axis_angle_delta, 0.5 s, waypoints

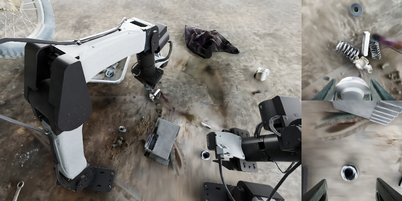R 123 -172 110, 0 50 -87, 100 3 2, 54. L 366 67 83, 2 0 -100, -48 -88 -1, 38. Camera 52 -2 562, 44 10 -89, 11 -99 -5

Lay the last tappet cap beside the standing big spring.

right position: 0.0 0.0 0.0; gripper: 5.4
left position: -9.2 4.0 -1.9; rotation: 0.23 0.20 -0.95 22.6; gripper: 2.6
